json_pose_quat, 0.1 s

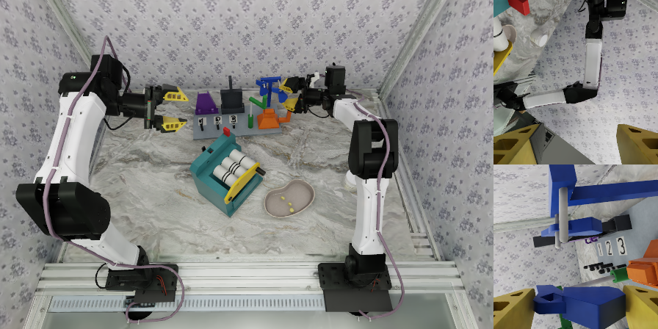R 580 -130 156, 37 89 -27, -16 -22 -96, 59. L 336 156 353, 13 -94 -31, 56 -19 81, 49. Camera -112 -3 855, 50 1 -86, 0 -100 -1
{"right": {"position": [0.580, -0.130, 0.156], "rotation": [0.597, -0.775, 0.179, -0.103], "gripper": 0.059}, "left": {"position": [0.336, 0.156, 0.353], "rotation": [0.574, 0.761, 0.276, -0.120], "gripper": 0.049}}

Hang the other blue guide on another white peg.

{"right": {"position": [0.586, -0.127, 0.153], "rotation": [0.600, -0.775, 0.175, -0.088], "gripper": 0.017}, "left": {"position": [0.335, 0.156, 0.353], "gripper": 0.050}}
